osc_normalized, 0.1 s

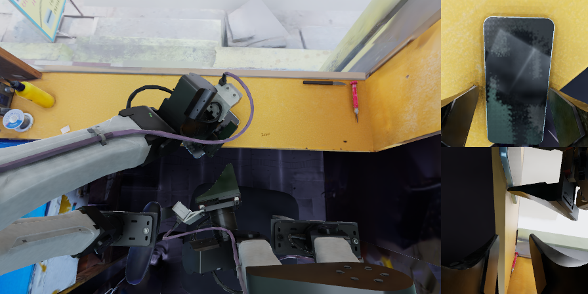R 150 -32 27, 95 24 -21, 20 6 98, 37. L 264 26 19, 41 -39 -83, -71 -70 -2, 86. Camera 92 -24 557, 22 3 -97, 4 -100 -2

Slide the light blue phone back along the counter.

[0.000, 0.000, 0.000, 0.000, 0.000, 0.000, 0.14, 0.035, 0.035, 0.001, -0.007, -0.003, -0.004, -1.00]
